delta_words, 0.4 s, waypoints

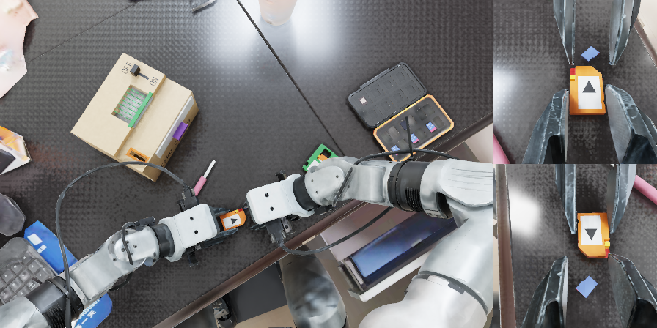R 0 698 58, -71 66 -25, -33 1 94, 29. L -39 702 50, 79 54 28, 34 -1 -94, 25. Camera 720, -1 98 20, 100 1 0

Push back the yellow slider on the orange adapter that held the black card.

R left 11 up 3 near 5 ccw 1 tipleft 1 open 1 L right 2 up 2 tipright 1 close 25
